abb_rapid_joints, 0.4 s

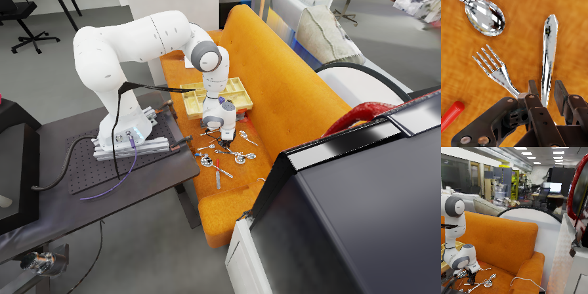R joints -1 82 1 -104 24 186 50, 449 -35 26, -1 -1 -100, 97 24 -1, 24. Camera 78 -663 1038, 27 52 -81, 89 -46 0
MoveAbsJ [-1.2,82.1,1.0,-103.5,23.9,186.2,49.9], vmax, fine, tool0;
g_MoveTo 23.7;

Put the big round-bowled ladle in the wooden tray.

MoveAbsJ [-0.7,84.4,0.5,-100.4,23.8,185.5,50.2], vmax, fine, tool0;
g_MoveTo 23.9;
